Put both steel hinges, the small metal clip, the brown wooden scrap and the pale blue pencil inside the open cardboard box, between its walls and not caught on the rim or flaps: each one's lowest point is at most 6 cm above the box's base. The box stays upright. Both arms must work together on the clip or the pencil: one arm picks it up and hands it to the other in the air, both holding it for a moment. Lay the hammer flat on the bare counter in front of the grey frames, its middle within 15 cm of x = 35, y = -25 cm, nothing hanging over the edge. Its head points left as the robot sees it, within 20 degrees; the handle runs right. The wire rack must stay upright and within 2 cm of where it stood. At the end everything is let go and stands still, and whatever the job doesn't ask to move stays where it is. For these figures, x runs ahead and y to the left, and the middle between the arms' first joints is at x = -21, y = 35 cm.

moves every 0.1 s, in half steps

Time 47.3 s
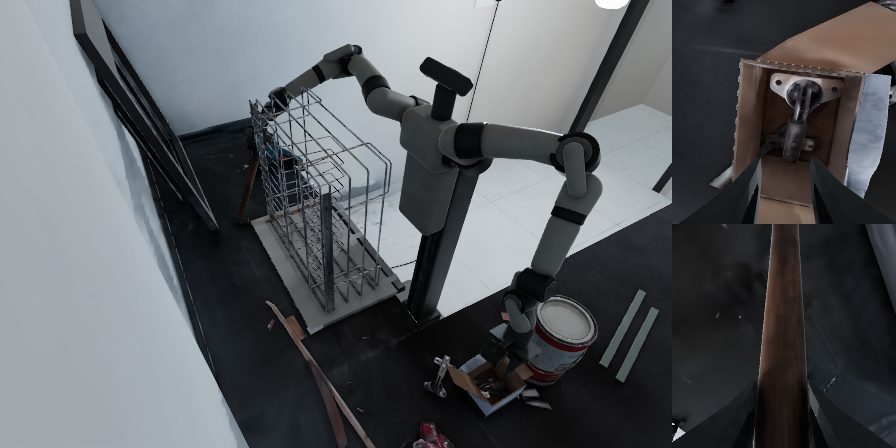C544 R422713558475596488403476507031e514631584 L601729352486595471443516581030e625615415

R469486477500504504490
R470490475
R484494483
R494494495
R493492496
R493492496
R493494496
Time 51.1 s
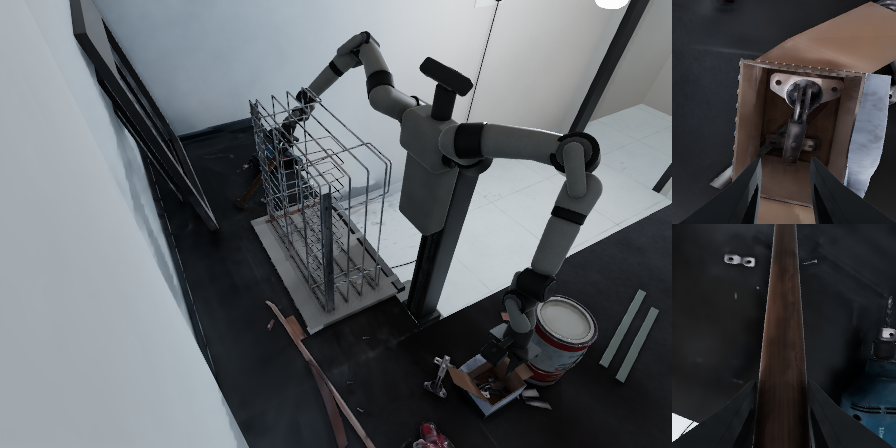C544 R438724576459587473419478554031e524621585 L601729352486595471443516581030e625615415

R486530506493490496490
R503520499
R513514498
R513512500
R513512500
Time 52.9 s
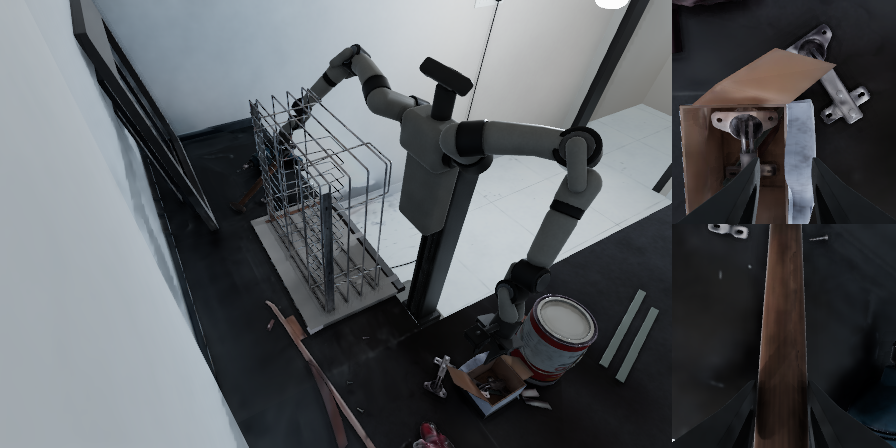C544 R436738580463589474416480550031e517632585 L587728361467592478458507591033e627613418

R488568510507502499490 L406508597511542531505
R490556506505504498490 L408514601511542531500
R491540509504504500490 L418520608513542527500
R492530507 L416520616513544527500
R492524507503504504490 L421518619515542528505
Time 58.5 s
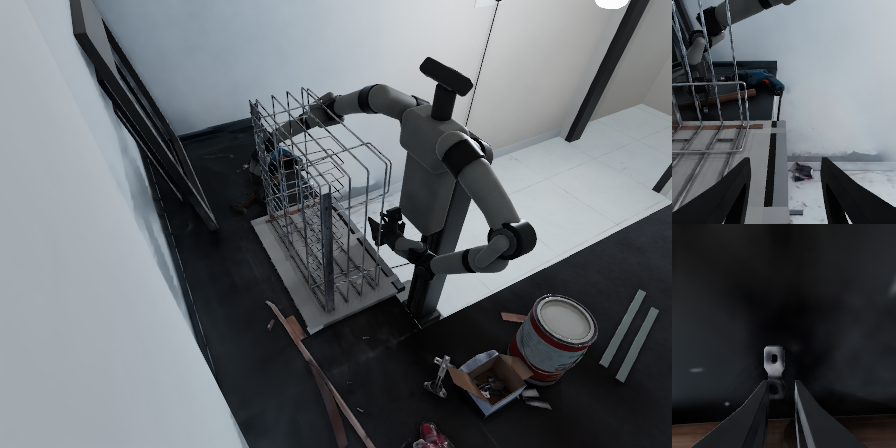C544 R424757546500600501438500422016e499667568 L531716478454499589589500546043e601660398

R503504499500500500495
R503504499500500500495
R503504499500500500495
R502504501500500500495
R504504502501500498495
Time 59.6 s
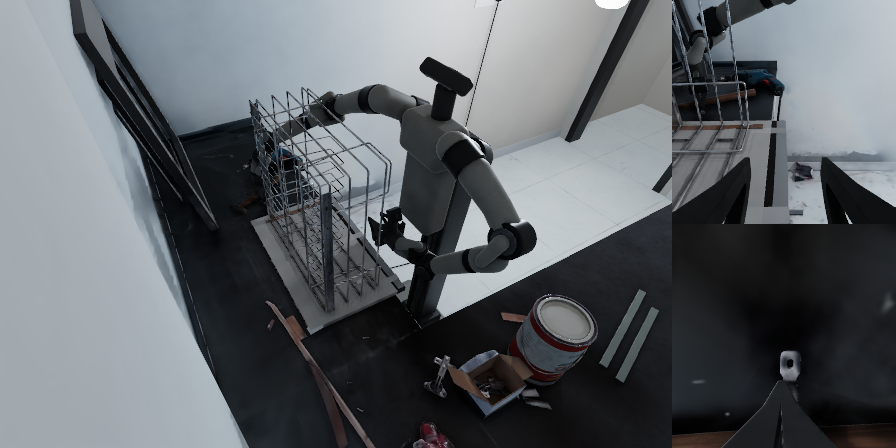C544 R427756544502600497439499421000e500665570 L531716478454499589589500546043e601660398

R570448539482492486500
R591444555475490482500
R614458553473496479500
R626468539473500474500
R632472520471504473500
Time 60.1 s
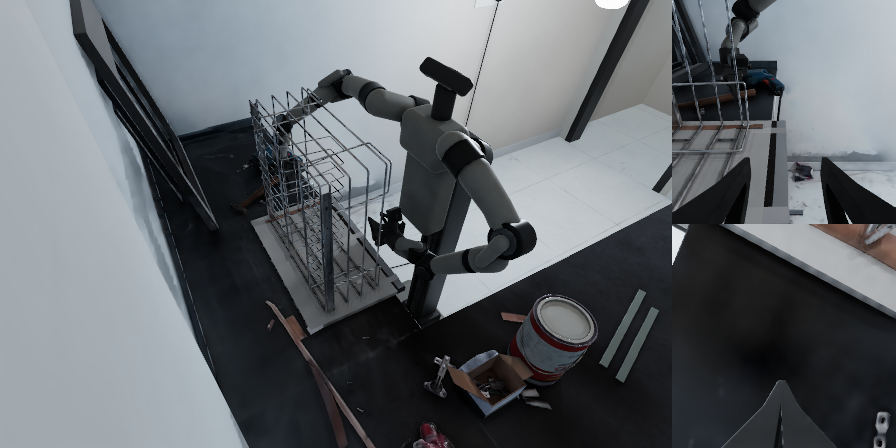C544 R456747552523594474441492419000e508650582 L531716478454499589589500546043e601660398

R628472506469508473500
R628474488468512470500
R624478475470514471500
R624480454468516470500
R618480447469518468500
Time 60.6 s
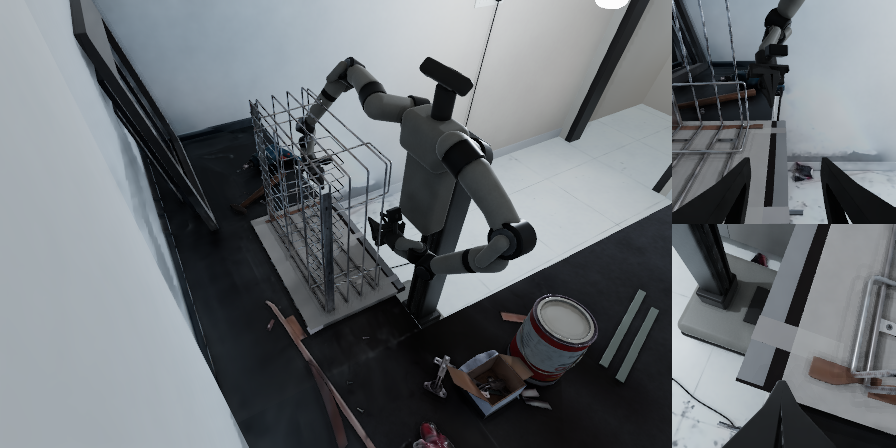C544 R490743545543573446430489430000e514642586 L531716478454499589589500546043e601660398

R609478431468518470500
R599478419468516470500
R584474400468514472500
R574472390468514474500
R561466376466514475500
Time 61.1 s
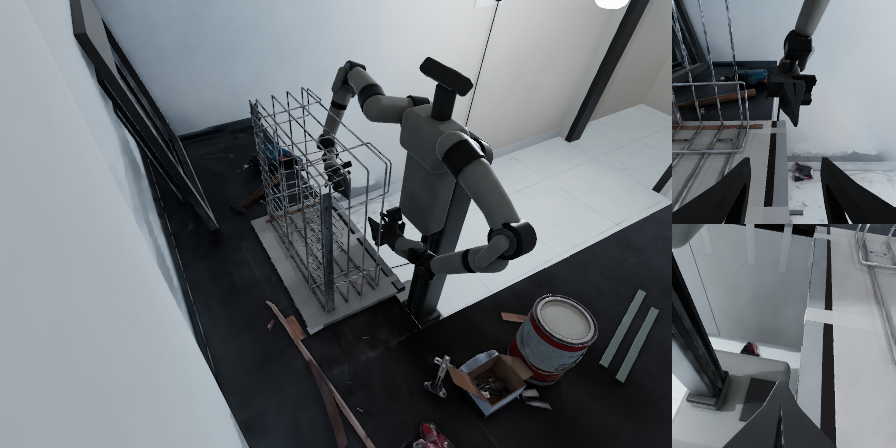C544 R515738522550542424419492442000e515646586 L531716478454499589589500546043e601660398

R555464375468512474500
R547458373470512475500
R544452374470510475500
R537452386474510477500
R534452393475510478500
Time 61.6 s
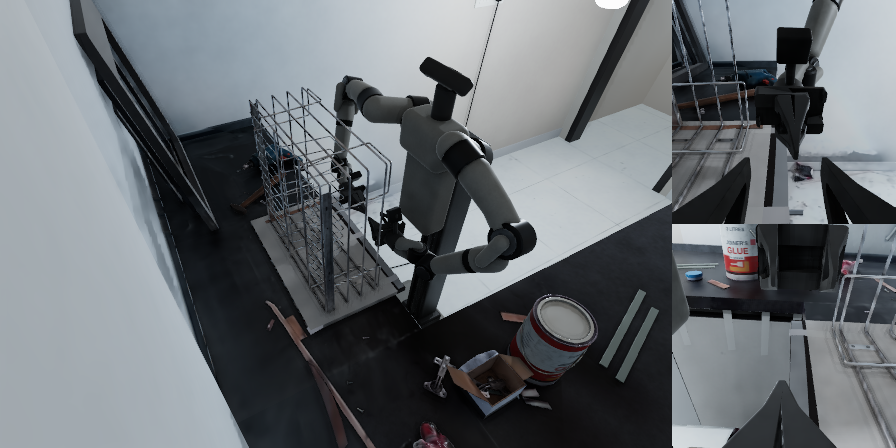C544 R527727492549511413413497450000e514658585 L531716478454499589589500546043e601660398

R530462409482508484500
R525472423486506488500
R520484440492502494500
R520492449
R510496472
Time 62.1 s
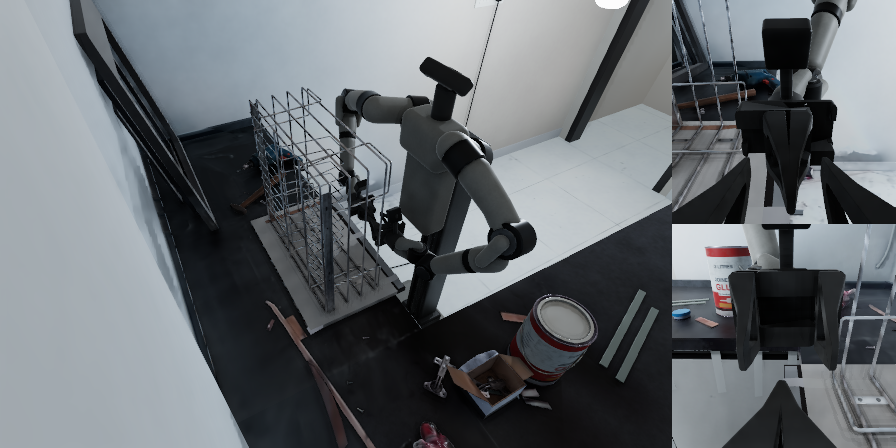C544 R534723476547500412412500453000e514668582 L531716478454499589589500546043e601660398

R501494489
R496498500
R496498500
R496498500
R496498500
R496500500
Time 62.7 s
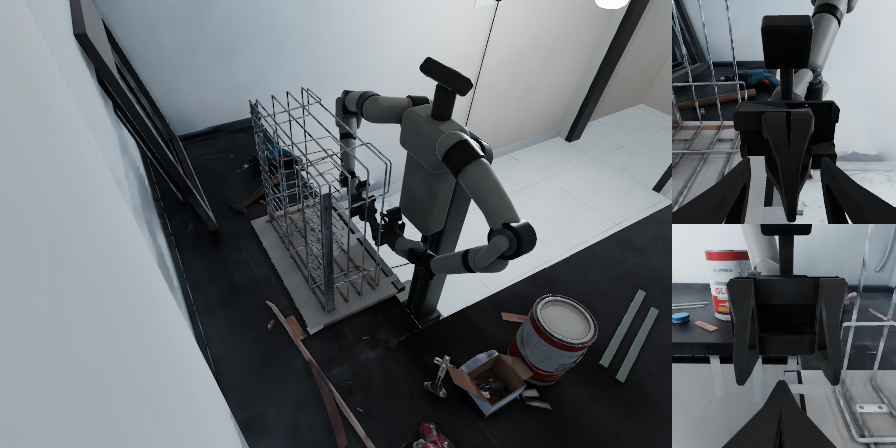C544 R534723475547499412412500453000e514668582 L531716478454499589589500546043e601660398

hold
R482502529
R468504560502500501500
R460526592512496511514
R457544604521494520506
R452546613527490526500
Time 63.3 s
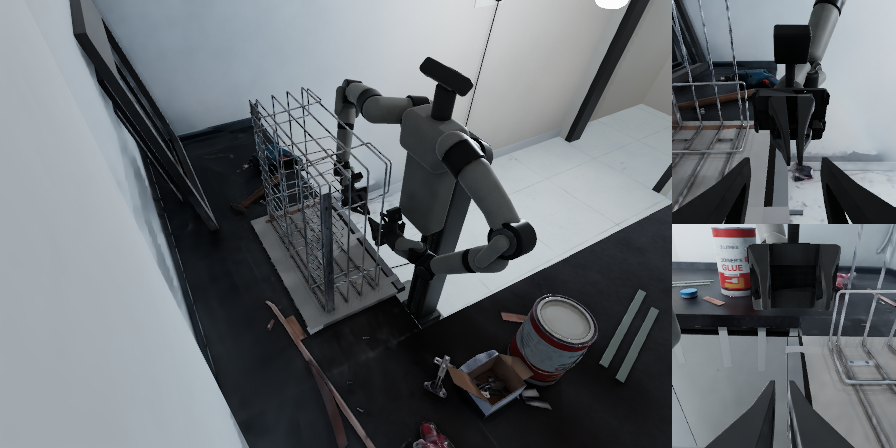C544 R527728493548510413413498451005e514658585 L531716478454499589589500546043e601660398

R453548620529488527500
R446544623528488528507
R446540623531488527507
R439532619532488526507
R433526618532488526505
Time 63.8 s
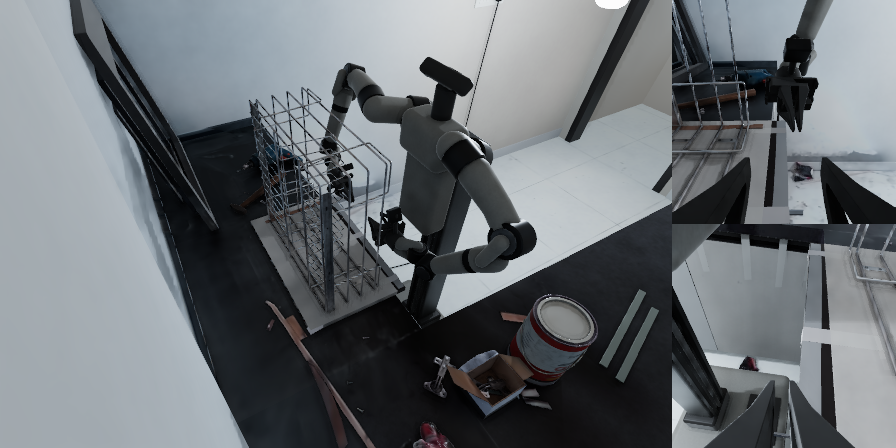C544 R514738523550543425419493442009e515646586 L531716478454499589589500546043e601660398

R420522609530488529506
R410516602532486530500
R393512586531484532506
R385508577531484532505
R377508562531484532506
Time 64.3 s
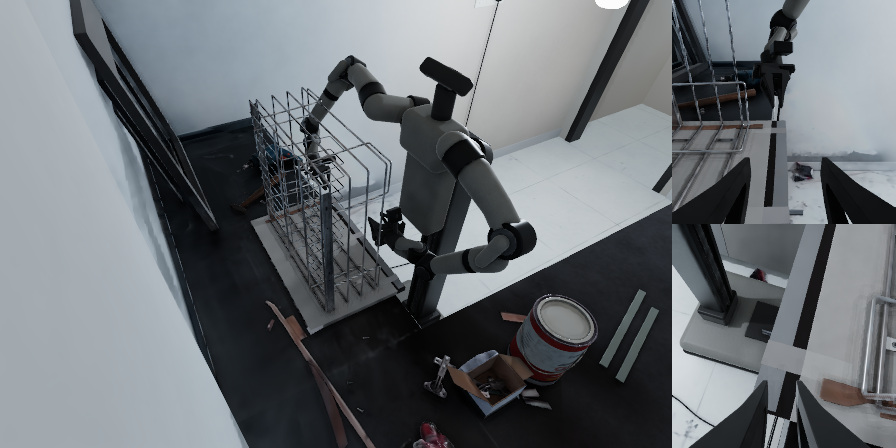C544 R489742547542574447429490430018e514641586 L531716478454499589589500546043e601660398

R376510546529486531500
R371510529529488531505
R371510522530488529500
R368504503530490529500
R366504488528492528500
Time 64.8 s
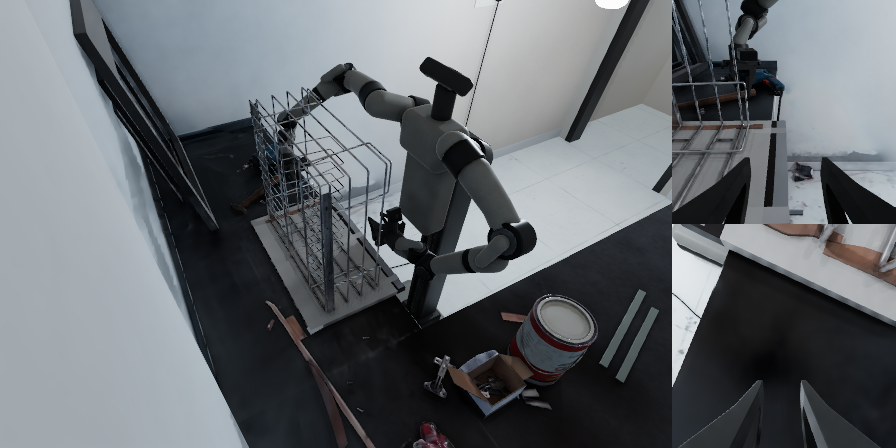C544 R456745554522594475440493421023e509647583 L531716478454499589589500546043e601660398

R374500472527496526500
R378498465526500523500
R398492458521500520500
R411490455518502516500
R433492460516502513500
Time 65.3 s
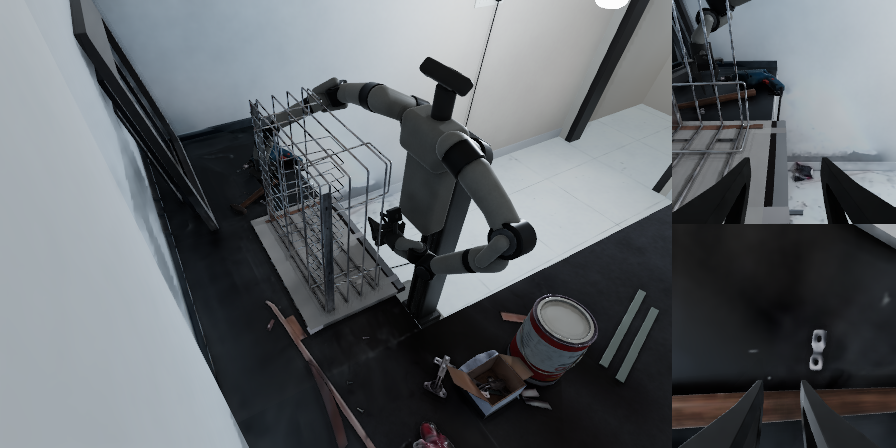C544 R429744547504600496441499420023e502657576 L531716478454499589589500546043e601660398

R444492464511502510500
R471494478506502505500
R489494492
R497496501
R499496502
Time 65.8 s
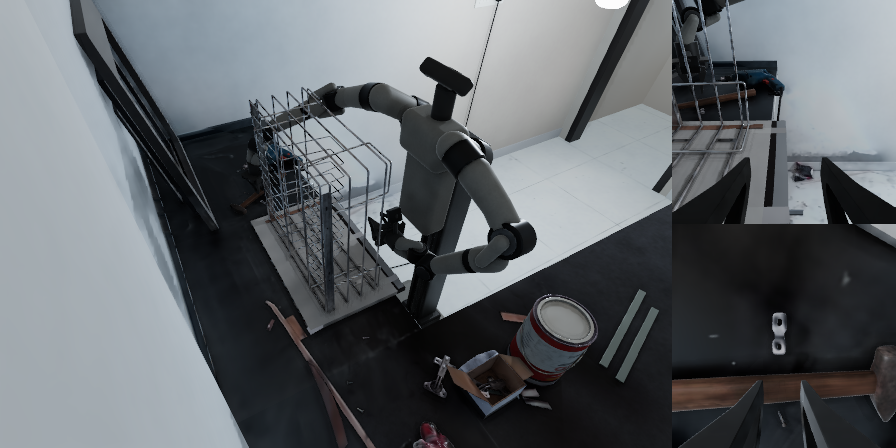C544 R424744543500600499439499421023e500660572 L531716478454499589589500546043e601660398

R499496502
R499496502
hold
hold
hold
R501524498500502500500
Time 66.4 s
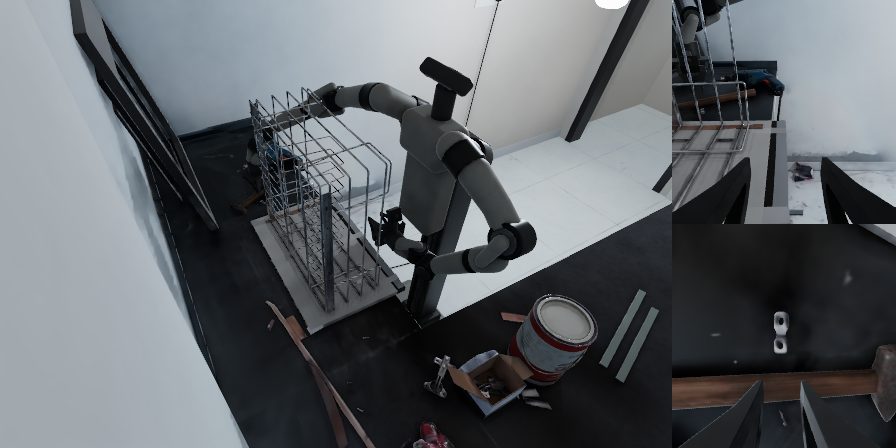C544 R423744544500600501439501420023e500660572 L531716478454499589589500546043e601660398

R505552496500504500500
R505560491
R509562491496504498500
R505544494
R501528494
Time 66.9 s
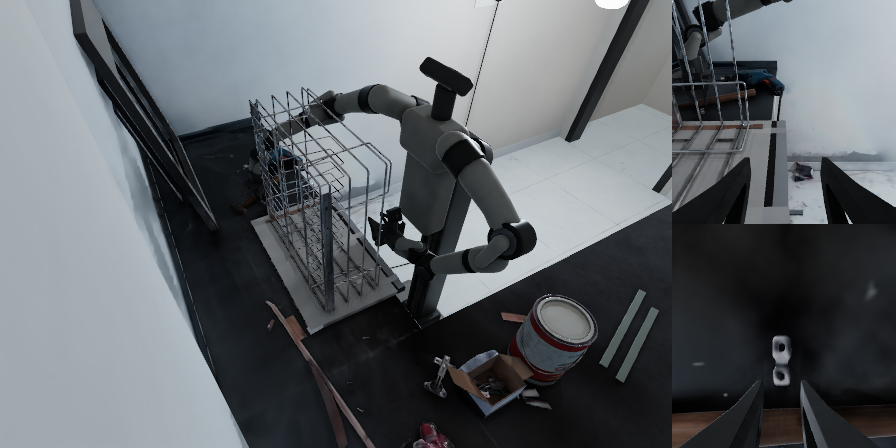C544 R424754544500600501438501422023e499666569 L531716478454499589589500546043e601660398

R500522496
R502520496
R502520496
R502520496
R502516496
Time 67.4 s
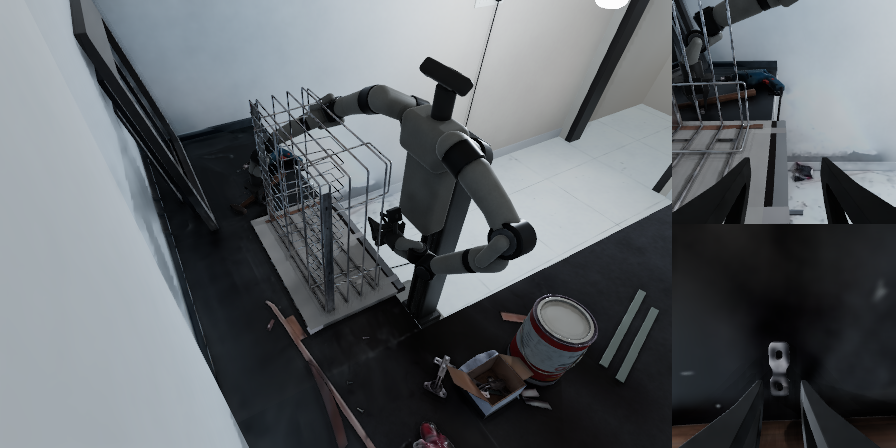C544 R424757544500600501437501422023e499668568 L531716478454499589589500546043e601660398

R503512495
R502508496
R502506496
R502506496
R502506496
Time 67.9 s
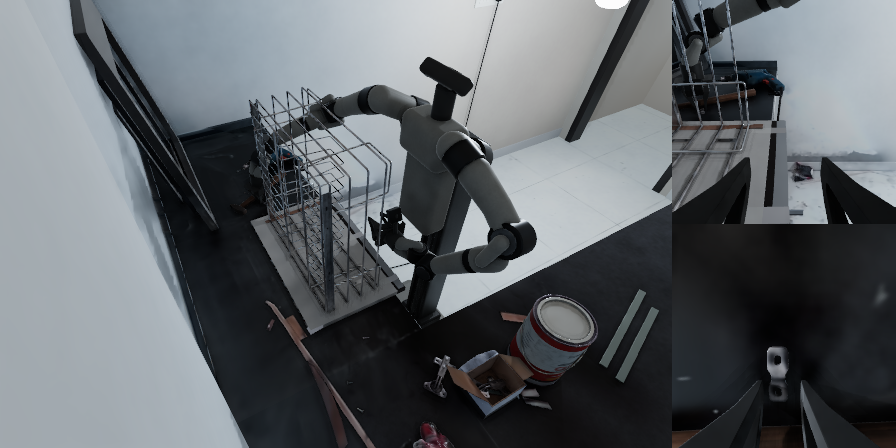C544 R424758543500600501437500422023e499669568 L531716478454499589589500546043e601660398

R502504496
R502504496
R501504498
R501504498
R503504499
R504504497
R503504499
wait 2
R501504498
R501502498500500500495
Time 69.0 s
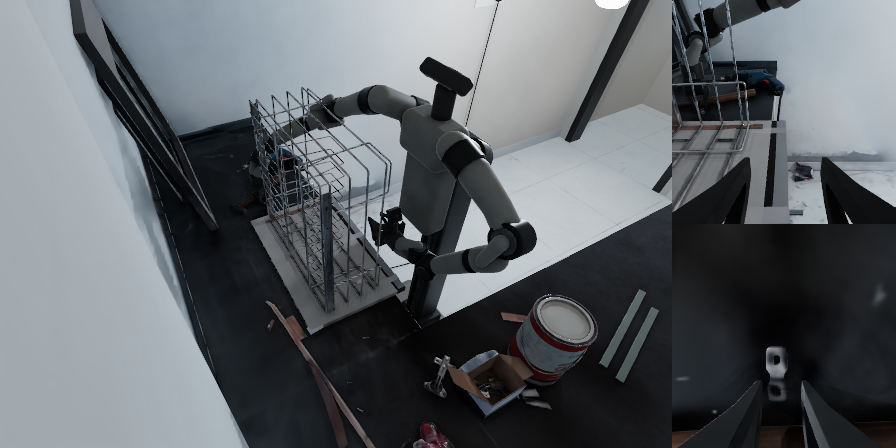C544 R424758543500600500437500422023e499669568 L531716478454499589589500546043e601660398

R503504499501500498495
R504504497500500500495
R502504496500500500495
R501502498500500500495
R504500500501500498495
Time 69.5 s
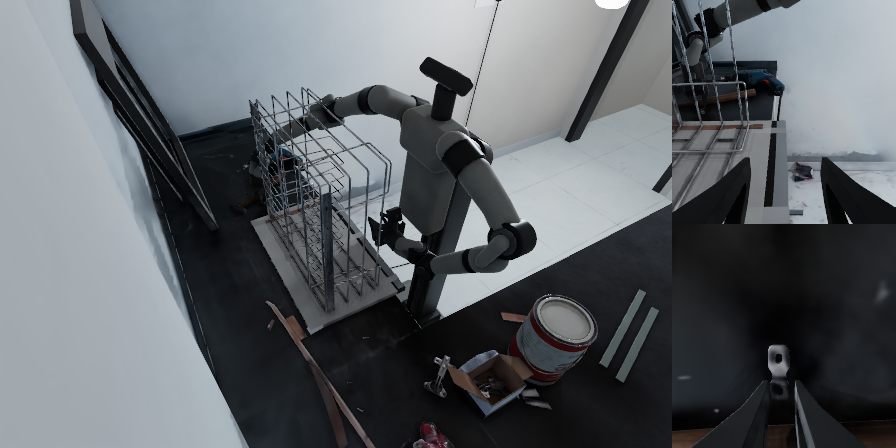C544 R424758544499600501437500422015e499669568 L531716478454499589589500546043e601660398

R502498496498500499495
R502500496500500500495
R502500496500500500495
R503500499500500500495
R503500499501498498495
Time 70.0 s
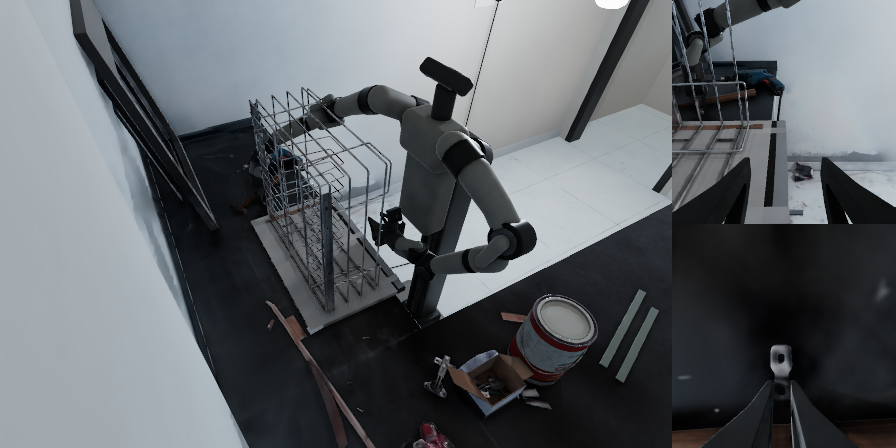C544 R423758544499600501437500423010e499669568 L531716478454499589589500546043e601660398

R503500499501498498509
R504500497
R502500496
hold
hold
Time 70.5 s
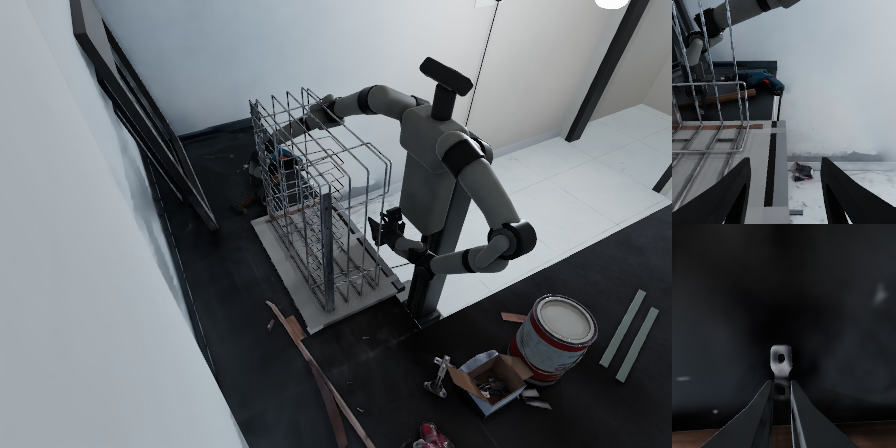C544 R424758543499600500437500422011e499668568 L531716478454499589589500546043e601660398

hold
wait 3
R504480502498500499500
R507460504
R537452529490496493500
R562452558483494489500
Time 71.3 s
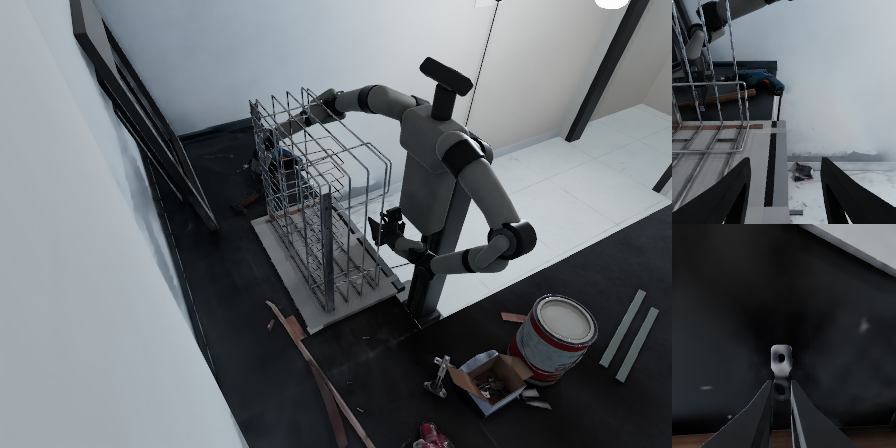C544 R430752542505600493440497420011e501663572 L531716478454499589589500546043e601660398

R592458571479494484500
R615470565478496477500
R622474546475500475500
R622474535473504474500
R625478516473508474500
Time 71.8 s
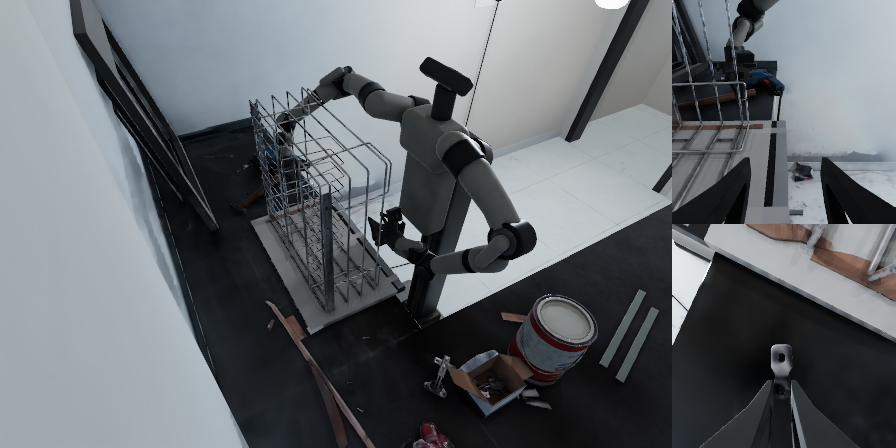C544 R461746551527591469441491420011e509648583 L531716478454499589589500546043e601660398

R623480502474512473500
R623480481472514472500
R615480470472516472500
R613482453470516471500
R610486445471518469500
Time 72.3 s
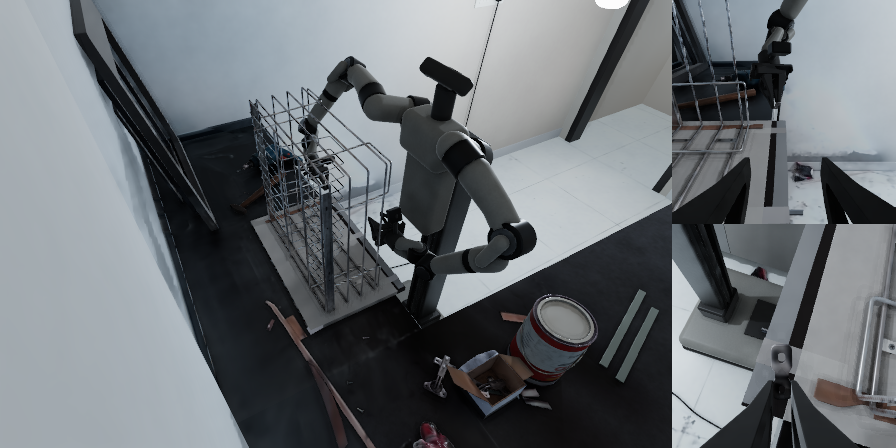C544 R494742543545569443429489431011e514641586 L531716478454499589589500546043e601660398

R601484429473518470500
R593482418472516472500
R575476401470514475500
R566476397470514475500
R555468382469514477500
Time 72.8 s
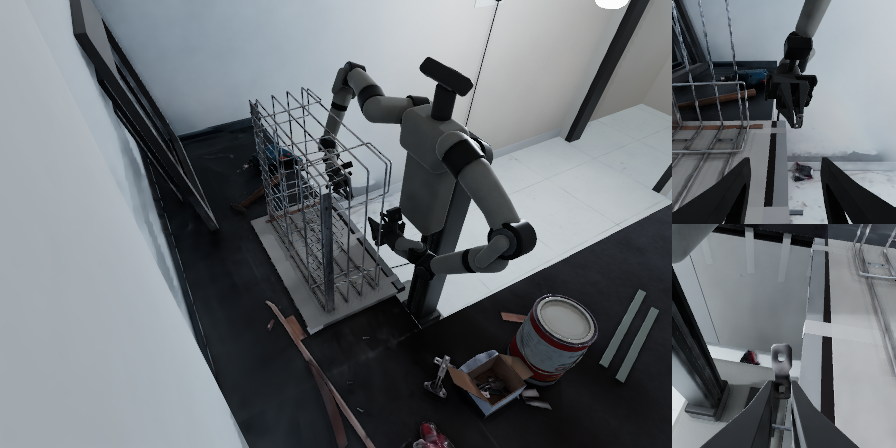C544 R516736519551539423419492442011e515646586 L531716478454499589589500546043e601660398

R551468382472512476500
R542460382472512476500
R540458381472512476500
R536458393475510478500
R531458403479508480500
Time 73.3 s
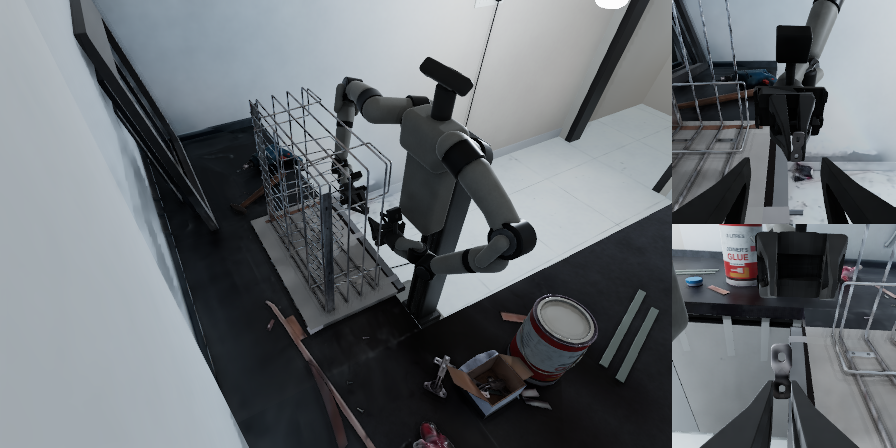C544 R528726491549509414413497450011e514659585 L531716478454499589589500546043e601660398

R527468419485508485500
R524476429489506490500
R522490446496504495500
R519498456
R508502477
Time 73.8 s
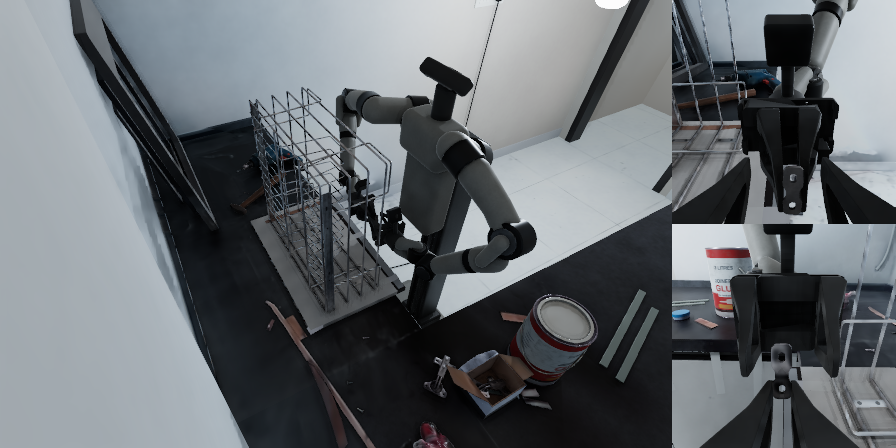C544 R533723477547500412412499453011e514667583 L531716478454499589589500546043e601660398

R500500491
R496502500
R495502502
R495502502
R495502502
R495502502
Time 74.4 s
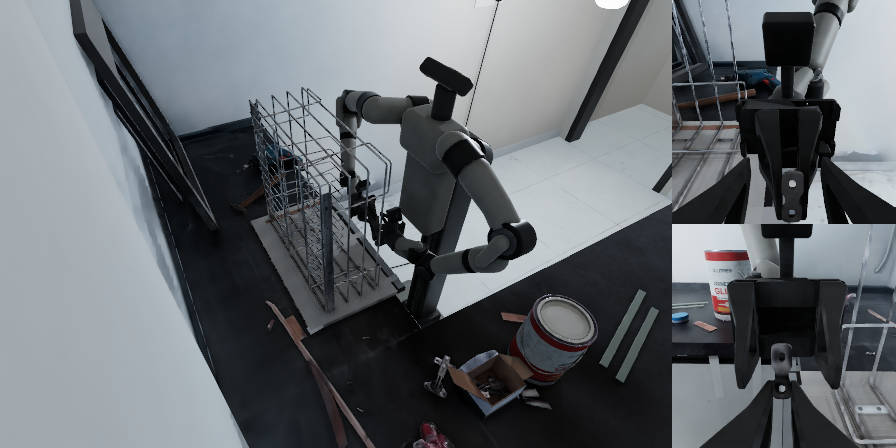C544 R534722475547499412412499453011e514668582 L531716478454499589589500546043e601660398

R497502501
hold
hold
hold
L505496494500500500488
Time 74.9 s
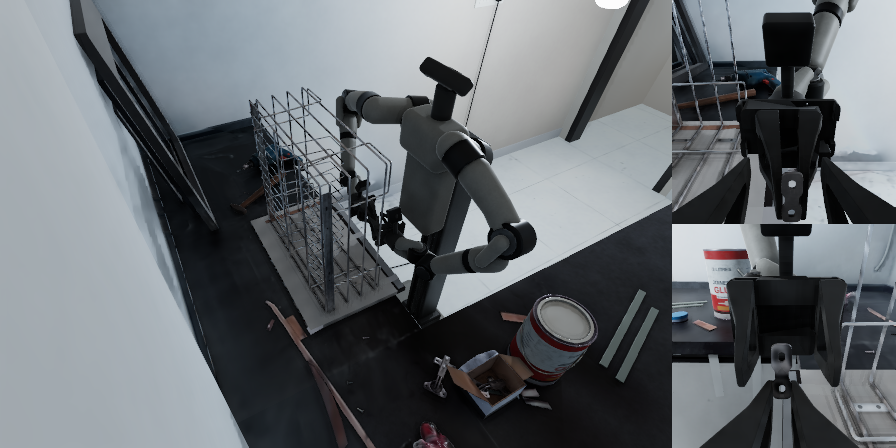C544 R534722475547500411411500453011e514668582 L531716478453499588589500547041e601660398

L513492489500500500488
L510492489500500500462
L505494498500502500469
L501492503502502501484
L497492501501500503490
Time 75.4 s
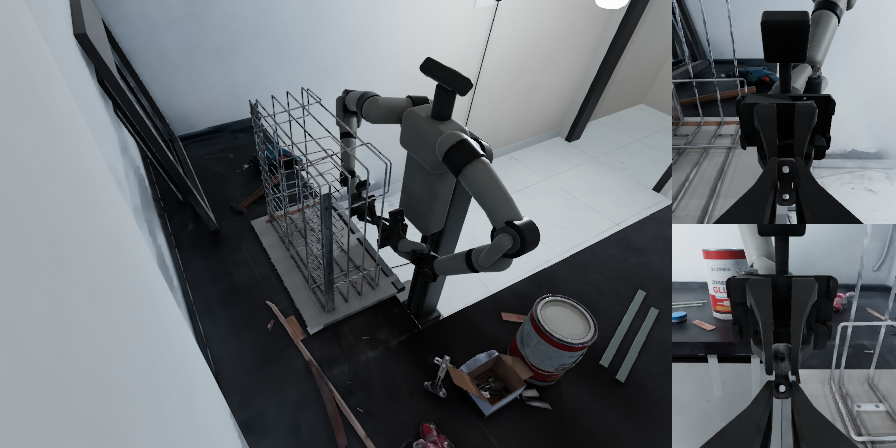C544 R534722475546500411411500454011e514668582 L533717476453500588588500547010e602659398

L497492501499500502490
L497492501501500503490
L497494501
L499496502
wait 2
R499502502500500500522
R500500500500500500522
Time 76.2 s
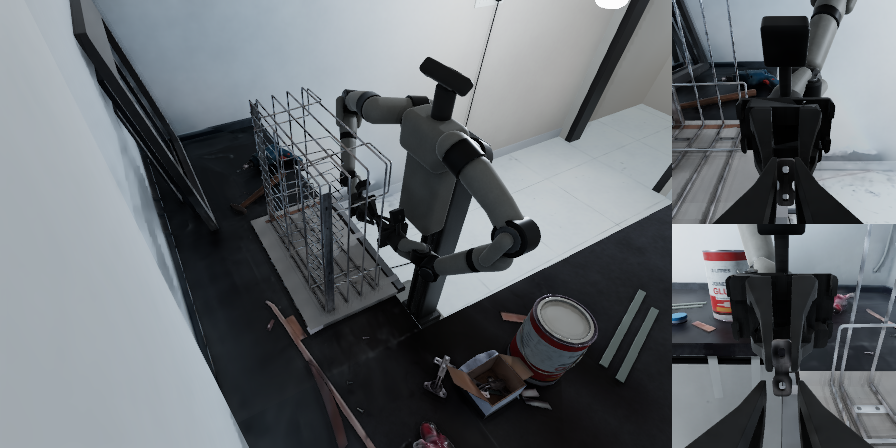C544 R534722475546499411411499454025e514668582 L533715476453499588588501547010e602658398

R500500500500498500513
L500504500
hold
hold
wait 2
R483502532 L515498472
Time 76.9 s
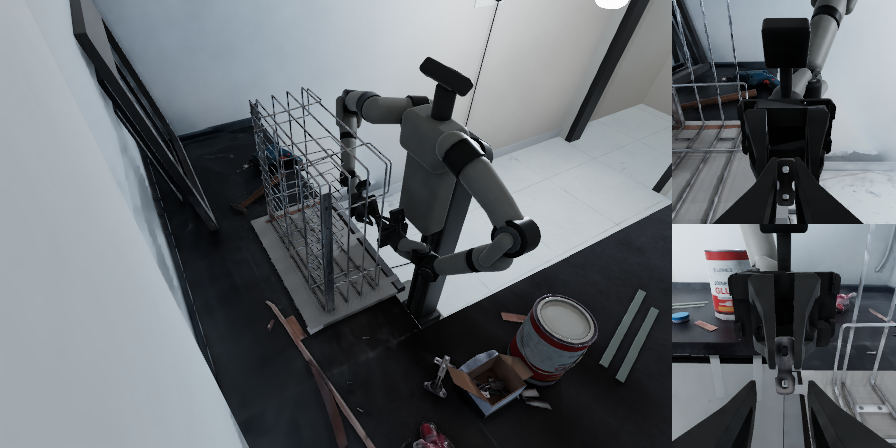C544 R534722476547499412412500453031e514667583 L533715476453498588588501547010e603657398

R467502562503502499500 L530496443
R451524589516506504500 L542510411486500497490
R446538598527508505500 L546526400473498495490
R434546608537512508500 L550532388467498494490
R431546613540514510500 L554538384463500494490
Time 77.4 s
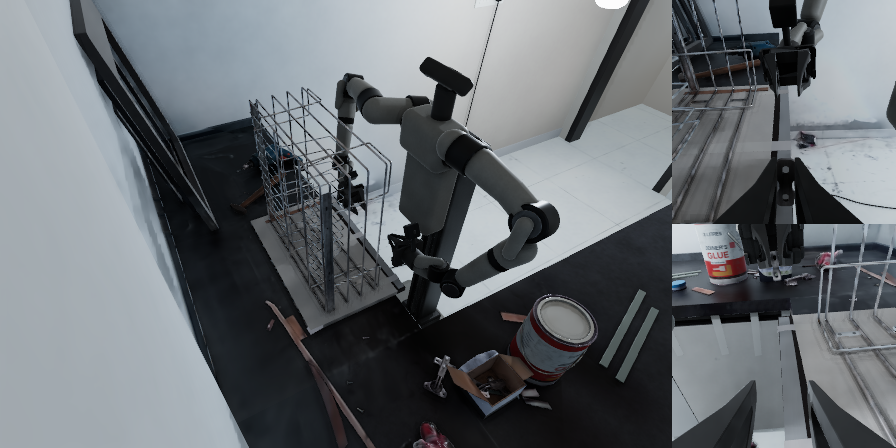C544 R523729495542514410409505458031e515655586 L542719458453512587588504547010e609647399

R431542618540516510505 L558536381459500492490
R430540619540516510505 L560528382460500490490
R429534618540518510505 L563522380463500489490
R427528617540518510500 L563520380464500488490
R417522615539520512500 L567516382463500485490
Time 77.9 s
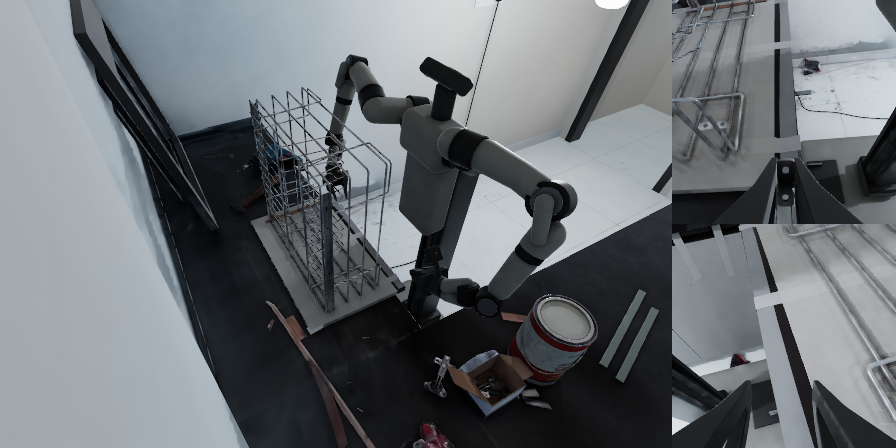C544 R503740528524551418403510477037e517638587 L558728426456547576589512544010e616634402

R412520612541520513500 L566510383463500485490
R402516600538522513505 L570506381464500483490
R395512592535522514505 L571502382466498482490
R380510570535524516505 L572498384467498481490
R371510552533524515500 L573496387466498480490
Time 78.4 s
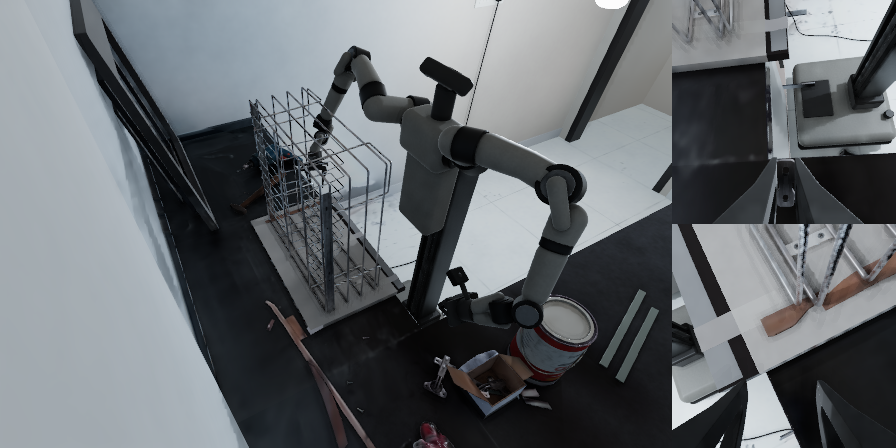C544 R477745551503579438400503499043e518632586 L575730397464574558590512541010e619627405

R361504524531526514500 L574494385466496478490
R359504505527526512500 L578494383467494476490
R361496485526528511505 L576494391470494475490
R360492478526532511505 L574496399472494476490
R366484470527536510500 L565496412477494479490
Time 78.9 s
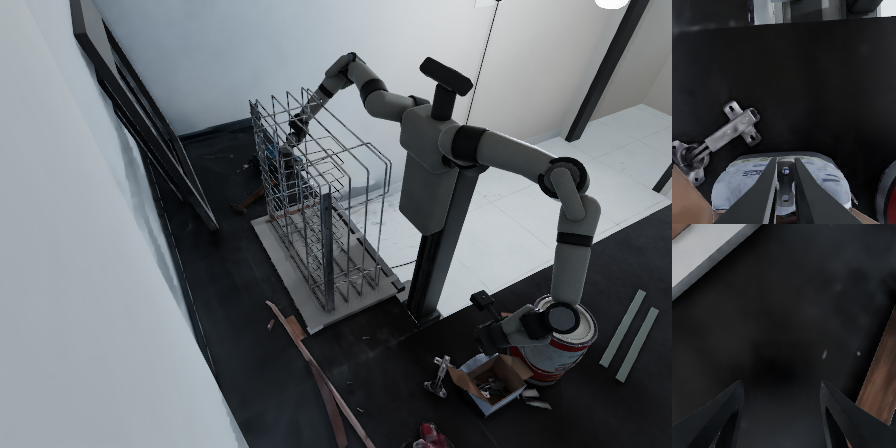C544 R442745554483592466404492525047e513639584 L592729370478591534590506543010e620624406

R371482466525540509500 L557496422481492481490
R395482463521538507500 L547498441486494484490
R417486465520534506500 L542500454488496485490
R440488468516526504500 L523504478494498490490
R453488473512522502500 L510502494
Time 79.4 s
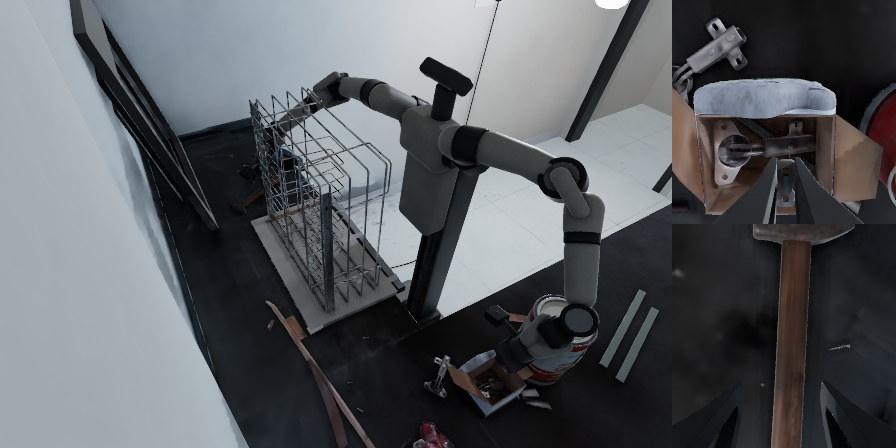C544 R420742550474596492416482551047e504652578 L601728358486596522589502546010e619624406

R473492483505512503500 L506502501
R486494488 L504502500
R495498497 L504502500
R496498498 L506502501
R496498500 L505502498
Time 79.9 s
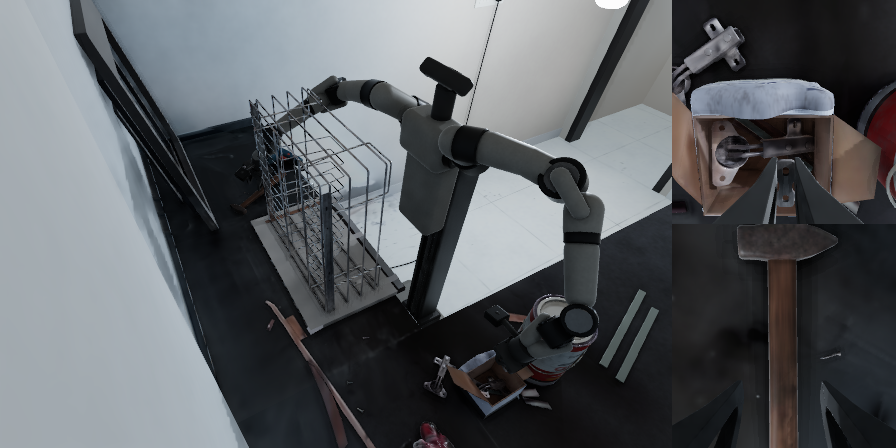C544 R418742548473596494418480554047e502654575 L602728358487596523589501546010e619624406

L503500499
hold
hold
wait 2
R491526500 L501530503
R482554500 L501560503
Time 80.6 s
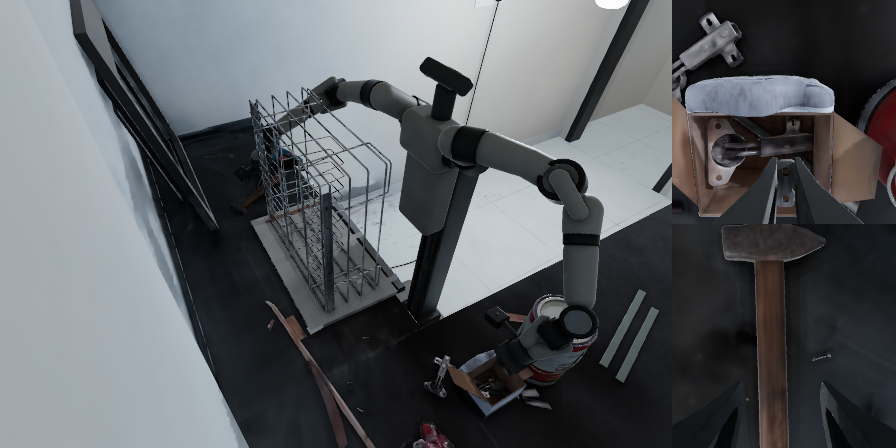C544 R414743549470595495419477554047e501656574 L602731357487597522589501546010e618626405

R486562493 L501574507
R503566486498496495500 L499568511
R504550488 L502552505
R501534494 L503540504
R503524495 L503522504502500501514
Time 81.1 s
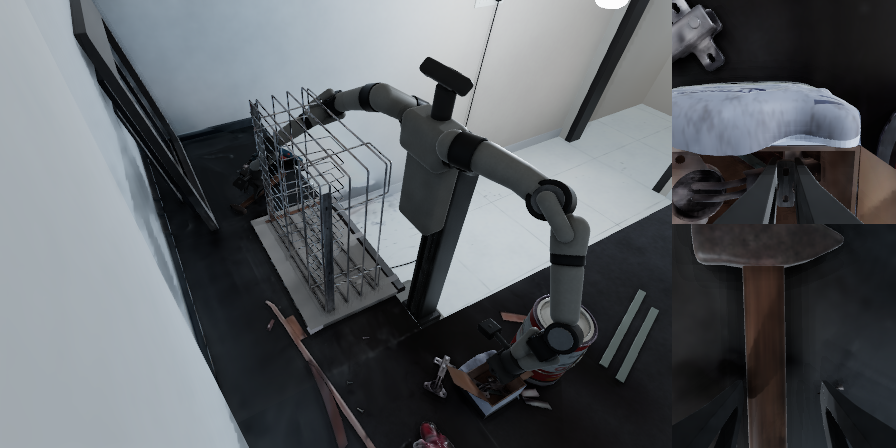C544 R412753548470595495418477553047e499664569 L602744359488597523589500546011e615634401

R505522496 L500510500499500502510
R506516497 L498502499499500502508
R506512497
R506508497497500496460 L499468502
R506506497497500496460 L499434502
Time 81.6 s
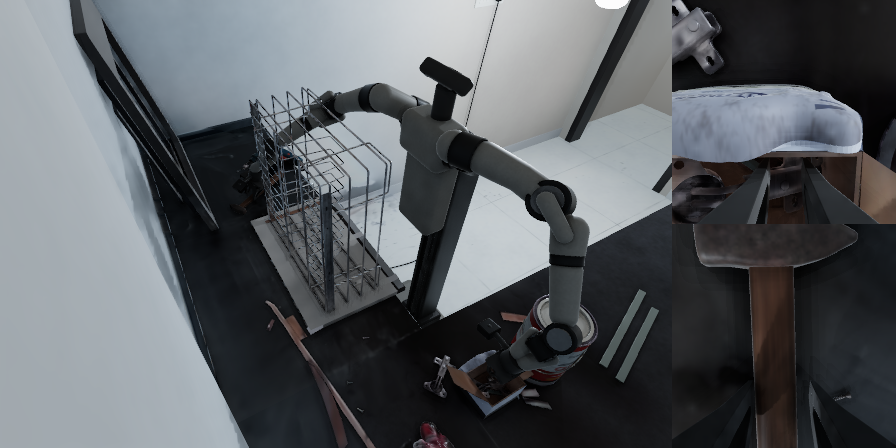C544 R412755548471595494418478552029e499665569 L601742359488596524589500546019e615633402

R505506498499500497467 L488412493489508499500
R504504500499500497476 L480410492481518497500
R505504498499500497476 L458440498471532494507
R503504499499500497476 L449466502464540490507
R504474500507496495490 L440484516463544492509
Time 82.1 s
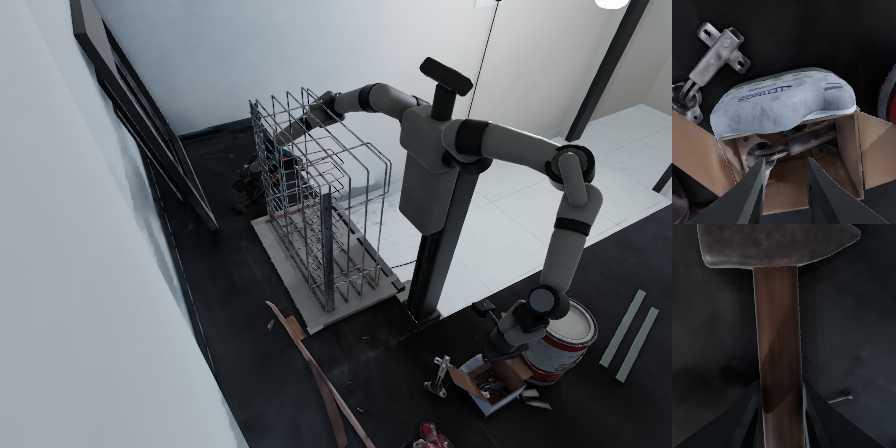C544 R413755548472596495417479552025e499664569 L593728360499600504598501522026e623619411

R508444502517492493490 L433488516463546497506
R503430499523472499490 L436492518462544496507
R488422501526456507490 L437494521461544497505
R480432503525448513490 L433500528462544500507
R482452500519446515490 L434506526462544500505
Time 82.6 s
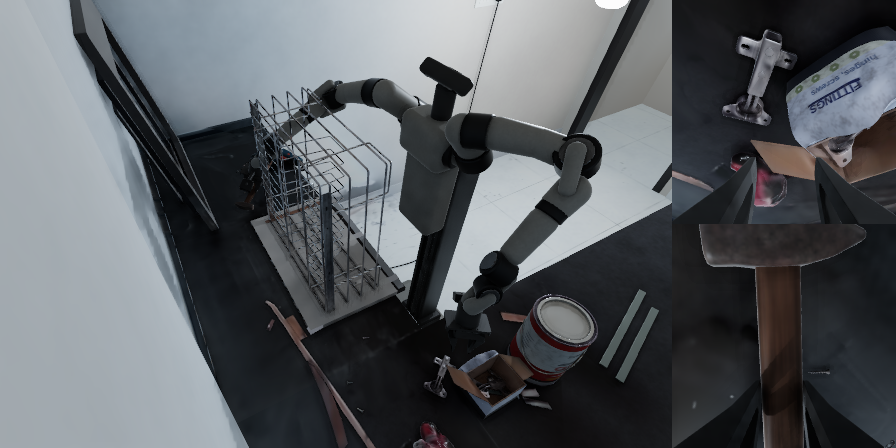C544 R415745547473596505406472518025e500655571 L577728365498595470598497482037e627617415

R487470495518446514490 L446520526462542498500
R486474497518448514490 L457530522462540498500
R480478492514448516490 L478544520470534498500
R473478490512446520490 L501552516476528494500
R473484490511446522490 L517548507479520493500
